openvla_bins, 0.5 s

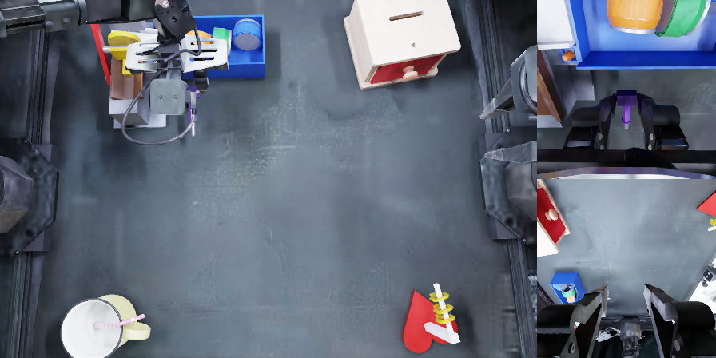R 254 -50 470, -42 17 89, 2 98 -18, 39. L -133 -153 718, 2 38 93, 100 -4 -1, 25. Camera 744, 0 -18 -98

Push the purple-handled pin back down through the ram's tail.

128 128 128 128 128 128 162 104 114 82 198 139 140 0
